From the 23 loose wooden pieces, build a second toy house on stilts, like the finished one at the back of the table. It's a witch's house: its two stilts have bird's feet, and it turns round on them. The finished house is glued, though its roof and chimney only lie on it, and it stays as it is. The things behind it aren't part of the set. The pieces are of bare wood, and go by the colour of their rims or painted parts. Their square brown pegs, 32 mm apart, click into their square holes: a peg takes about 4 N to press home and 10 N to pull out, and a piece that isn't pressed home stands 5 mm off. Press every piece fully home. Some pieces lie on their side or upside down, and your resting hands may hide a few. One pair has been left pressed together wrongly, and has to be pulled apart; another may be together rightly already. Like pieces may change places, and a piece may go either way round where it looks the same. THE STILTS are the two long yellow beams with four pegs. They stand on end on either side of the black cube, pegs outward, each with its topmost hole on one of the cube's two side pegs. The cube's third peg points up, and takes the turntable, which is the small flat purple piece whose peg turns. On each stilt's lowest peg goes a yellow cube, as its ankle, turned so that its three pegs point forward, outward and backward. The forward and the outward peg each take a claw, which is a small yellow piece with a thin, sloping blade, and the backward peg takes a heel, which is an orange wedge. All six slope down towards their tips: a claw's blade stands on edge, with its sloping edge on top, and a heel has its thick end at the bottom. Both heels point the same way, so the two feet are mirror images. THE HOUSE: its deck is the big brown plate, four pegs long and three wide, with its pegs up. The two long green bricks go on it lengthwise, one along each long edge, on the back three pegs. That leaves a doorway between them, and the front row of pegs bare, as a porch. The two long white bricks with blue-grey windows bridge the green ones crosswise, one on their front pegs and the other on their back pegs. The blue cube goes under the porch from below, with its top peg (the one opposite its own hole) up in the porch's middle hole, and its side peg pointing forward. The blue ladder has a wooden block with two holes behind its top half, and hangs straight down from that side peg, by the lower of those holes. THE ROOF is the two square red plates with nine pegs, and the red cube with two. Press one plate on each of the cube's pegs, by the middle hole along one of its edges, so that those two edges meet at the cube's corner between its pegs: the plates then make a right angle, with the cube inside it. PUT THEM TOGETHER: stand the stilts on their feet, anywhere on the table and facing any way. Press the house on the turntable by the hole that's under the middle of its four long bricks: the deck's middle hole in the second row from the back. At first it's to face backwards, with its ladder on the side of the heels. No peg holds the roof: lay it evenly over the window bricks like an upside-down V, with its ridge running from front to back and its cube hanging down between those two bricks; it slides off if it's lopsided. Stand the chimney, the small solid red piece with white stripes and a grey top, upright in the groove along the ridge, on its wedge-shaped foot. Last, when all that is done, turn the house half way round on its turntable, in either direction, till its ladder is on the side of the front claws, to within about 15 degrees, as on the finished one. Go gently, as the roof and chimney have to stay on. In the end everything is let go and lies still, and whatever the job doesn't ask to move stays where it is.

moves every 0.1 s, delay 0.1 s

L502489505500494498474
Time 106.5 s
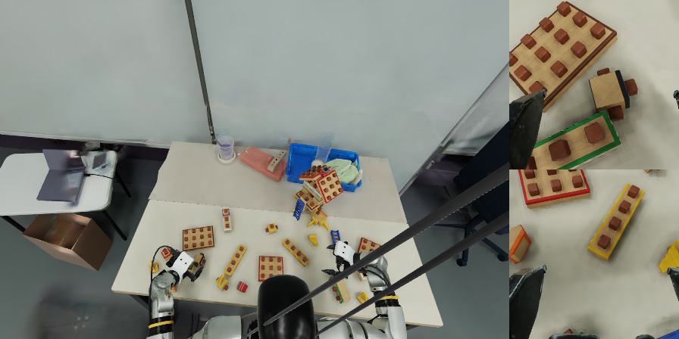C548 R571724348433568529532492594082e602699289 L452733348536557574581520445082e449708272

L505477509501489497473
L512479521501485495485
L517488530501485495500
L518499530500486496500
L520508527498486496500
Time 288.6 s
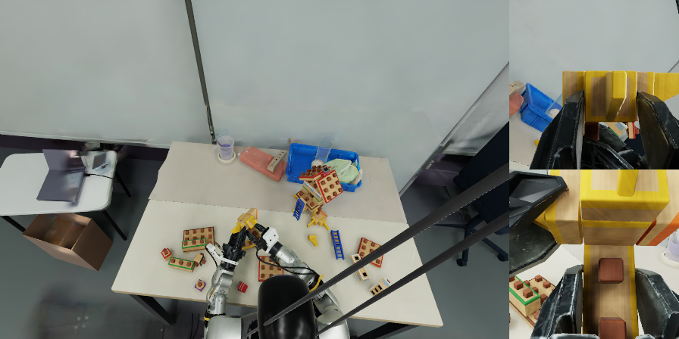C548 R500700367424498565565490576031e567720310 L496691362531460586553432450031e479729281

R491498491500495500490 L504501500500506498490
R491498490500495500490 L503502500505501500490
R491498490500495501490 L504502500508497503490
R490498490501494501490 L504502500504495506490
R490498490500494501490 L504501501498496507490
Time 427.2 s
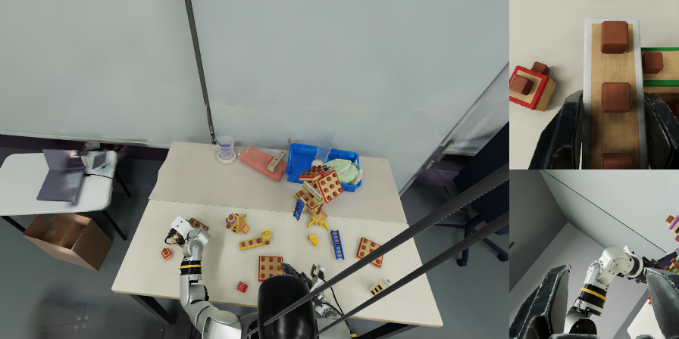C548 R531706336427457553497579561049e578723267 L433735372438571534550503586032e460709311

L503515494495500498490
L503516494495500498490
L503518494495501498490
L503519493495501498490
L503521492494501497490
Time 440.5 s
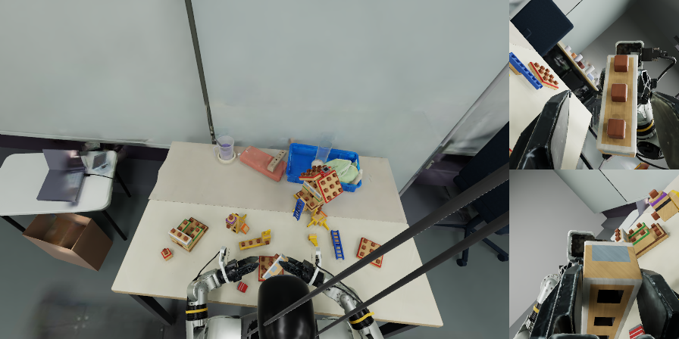C548 R528703338409493541525570567032e593713281 L511708339591473532500425434049e467725284

R490500502500494504490 L505502489500504494500
R490501501500494503490 L505502489500504494500
R490501501499494503490 L505502490500504495500
R492501500499495503490 L504502491500504495500
R494500500499497502490 L503502493499503496500
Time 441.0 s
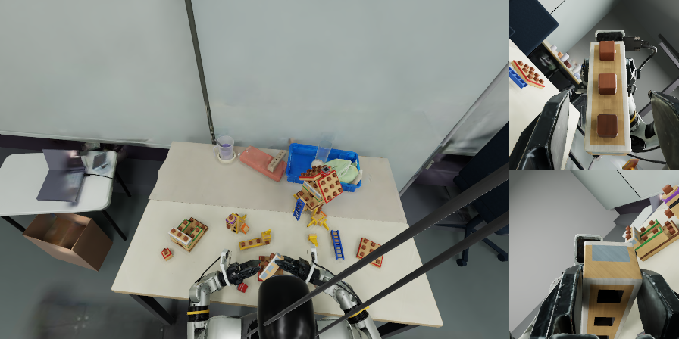C548 R524703339407489535517571569032e592715285 L512708336591467526492427433049e468726283

R497500500 L502502495498501497500
R498499500 L502502497
R498498500 L502501497
R498498500 L501501497
R499499499 L501501497
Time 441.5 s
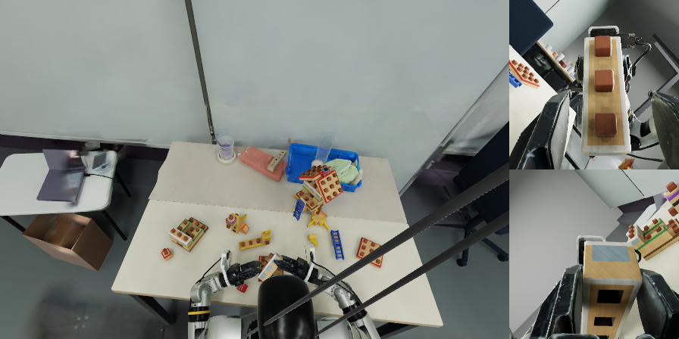C548 R524703339406488533516571569032e591716286 L513709335590465525490427433049e468726282

L501500498
L501499498
hold
hold
hold
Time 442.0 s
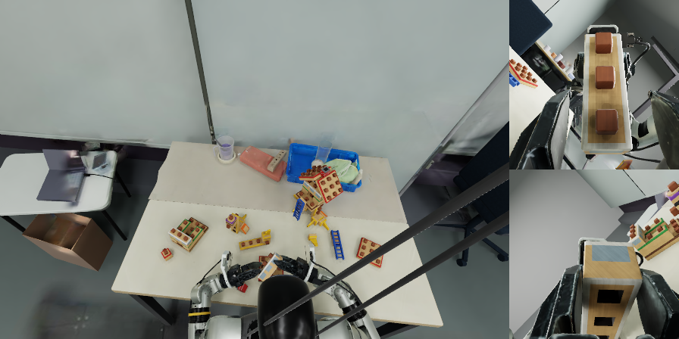C548 R523703339406488533515571568032e591716286 L513709334590464525489426434049e469726282

hold
L508500501
L515499501499499498500
L513499501
L512497502
L511497503
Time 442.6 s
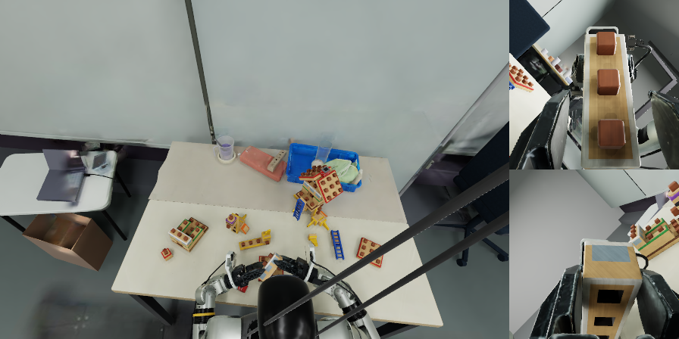C548 R523703339406488533515571568032e591716286 L517708335589463526488425434049e472727282

L512495503
L508497501
L507497501
L507497501
L508496502
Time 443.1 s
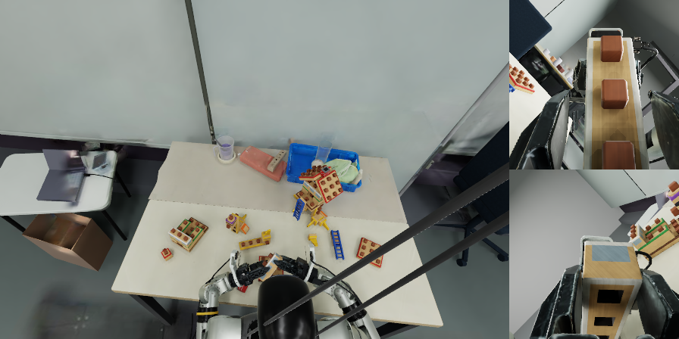C548 R523703339406488533515571568032e591716286 L520707336589463527489425435049e474728283

L508496501
L508496501
L506497501
L504498500
L502499500501501500460
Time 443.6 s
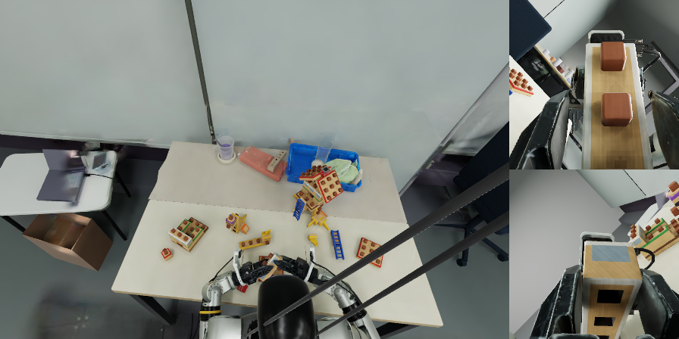C548 R523703339406488533515571568032e591716286 L523706336589463527489425434049e476728284

L501499500501501500460
L501499500501501500465
L501499500500500500470
L501499500500500500469
L500499500500500500469
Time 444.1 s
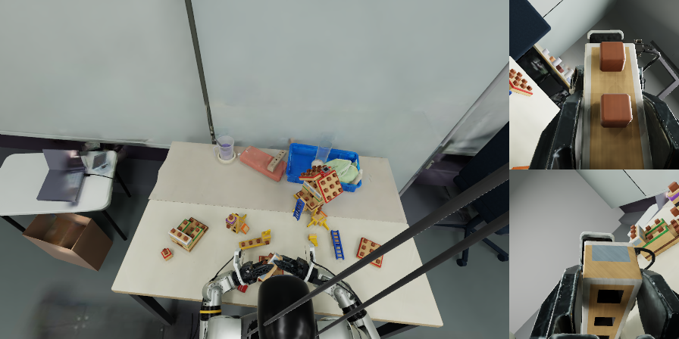C548 R523703339406488533515571568032e591716286 L523706336589463526489425434031e476728284

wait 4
R499500500501500500519
R499501500500499500519
R508502497500499499516
R517504495
R521503495 L493506495
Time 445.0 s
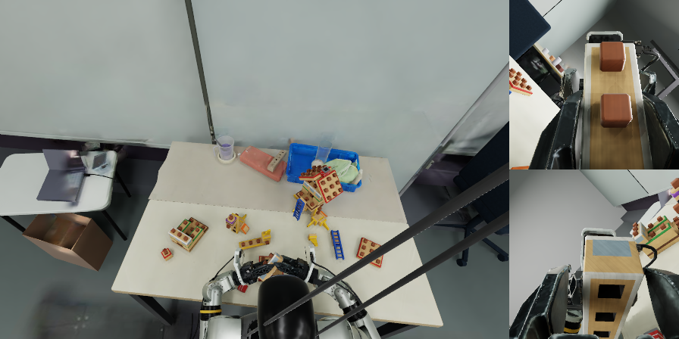C548 R525704338406488532514572568049e591715286 L523706336589463526489425434031e475728284

R519500496 L485512491
R512499499 L478515498497493505490
R507498501 L475514508494486510490
R503499502 L472509515493482512490
R503499502 L472506517493482512490
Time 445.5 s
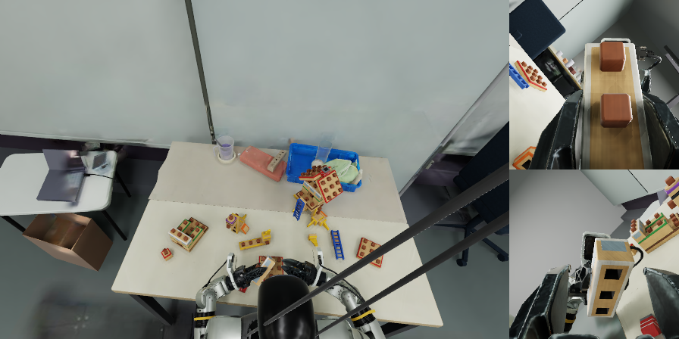C548 R530704336406488531513572568049e594712282 L516710336588470536499422437031e473727279

R502500502 L472506518492482512490
R502500502 L471507519492482512490
R502500501 L471507518491482512490
L471507518491482512490
L471505518492483512490
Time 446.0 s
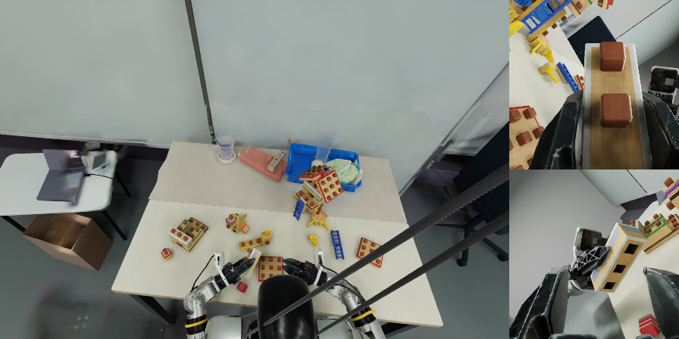C548 R530704336406488532514572568049e594712282 L505713344579491561528418451031e471727277

L471505519492483512490
L471506519492482512490
L471506518492482512490
L470505518492481512490
L470504519492481512490
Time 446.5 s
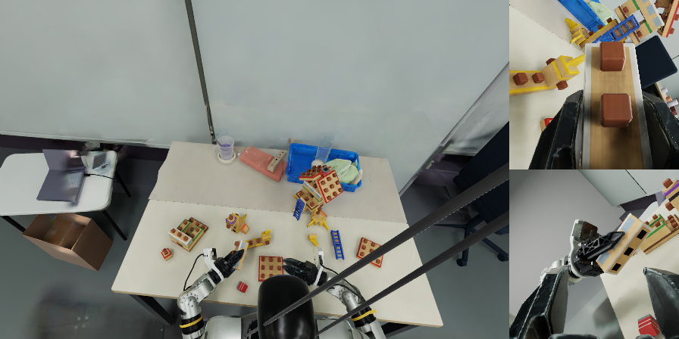C548 R530704337406488532514572568049e594712282 L494715352561512578553420471031e468726279

L470505519492481512490
L469505519492482512490
L470506518492482512490
L470506518491482512490
L470508517491481512490
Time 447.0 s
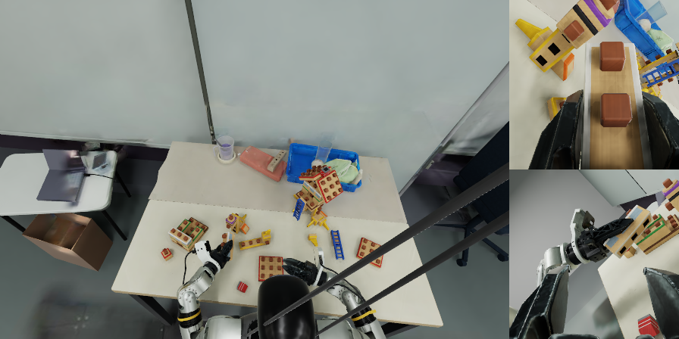C548 R530704337406488532514572568049e594712282 L483717360534531589571430496031e465724284

L469507517491481512490
L468509517491481512490
L466509518490480513490
L466509518490480513490
L466509517490480514490
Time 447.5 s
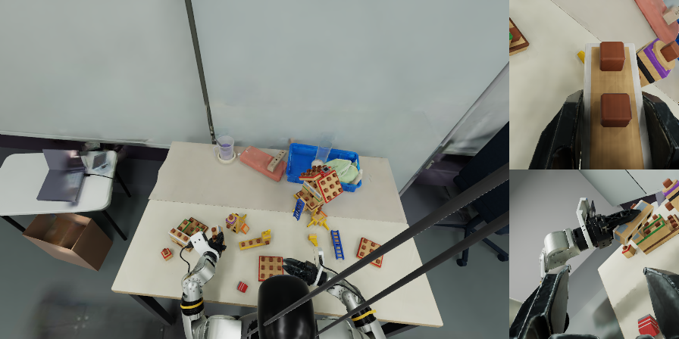C548 R530704337406488532514572568049e594712282 L472718367506545589579444523031e465723292

L465509516490480514490
L464508516491480514490
L464508516491480514490
L464508516491479514490
L464507515491479514490
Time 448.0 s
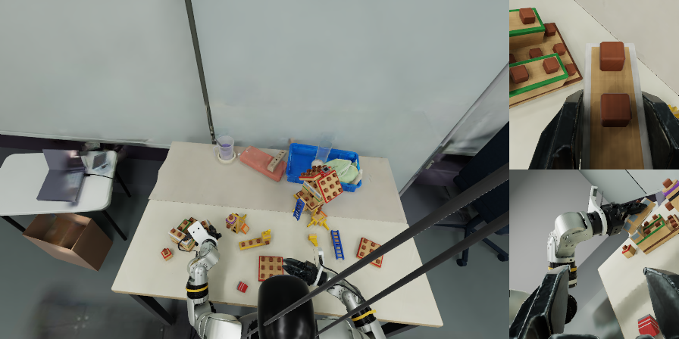C548 R530704337406488532514572568049e594712282 L461721375475554580578462550031e466720302

L464507515490479514490
L465506514490480514490
L465505514491480514490
L466506513491480515490
L468506512492481514490
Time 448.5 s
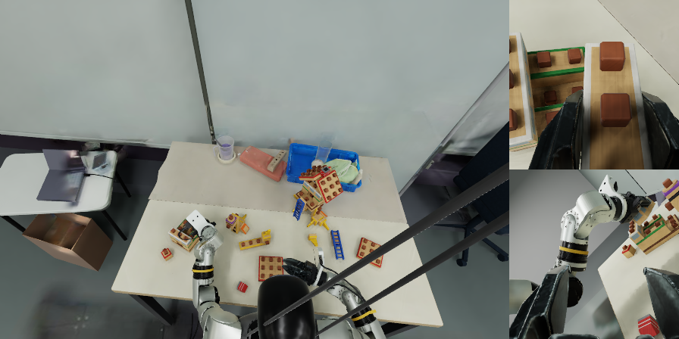C548 R530704337406488532514572568049e594712282 L449724383446556562566483573031e468715313

L475504508494486511490
L479504506495489509490
L482502505497491508490
L483501506497491508490
L485500505498493507490
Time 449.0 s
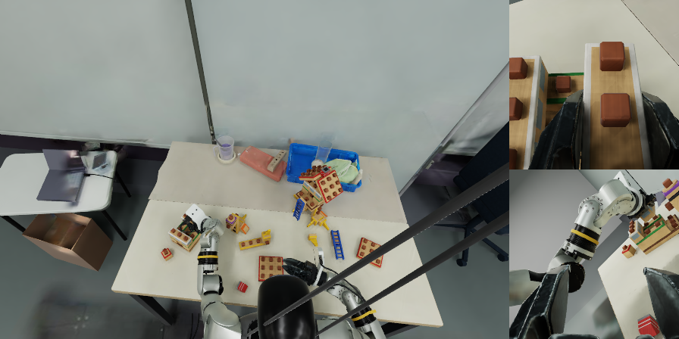C548 R530704337406488532514572568049e594712282 L441728387430554546554497584031e471709320

L488498503499495506490
L492499501500497505490
L495499502501498504490
L495499502501499503490
L495499502501499503490
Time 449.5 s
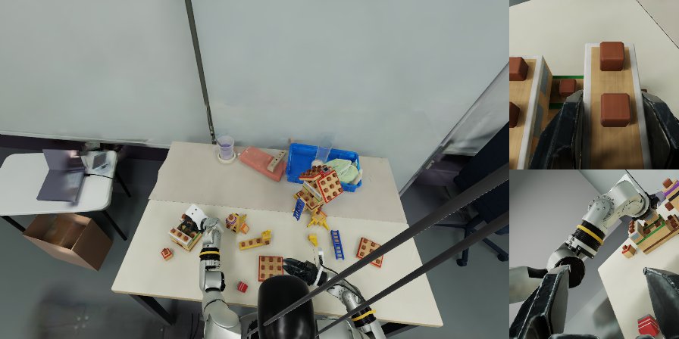C548 R530704337406488532514571568049e594712282 L439731387426554541550501587031e473707322

L496495502502500503490
L495494501501499504490
L495492502501499504490
L495491502501499504490
L496492502501500503490
